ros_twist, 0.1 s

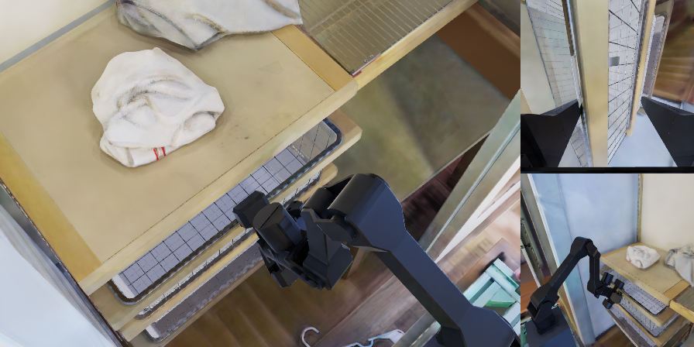R 427 55 -160, 72 -1 -70, -70 1 -72, 86. Camera 86 340 980, 33 -30 -90, -67 -75 0

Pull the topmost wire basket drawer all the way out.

twist: {linear: {x: -0.222, y: 0.003, z: 0.043}, angular: {x: 0.04, y: 0.69, z: 0.00}}
gripper: {position: 0.072}
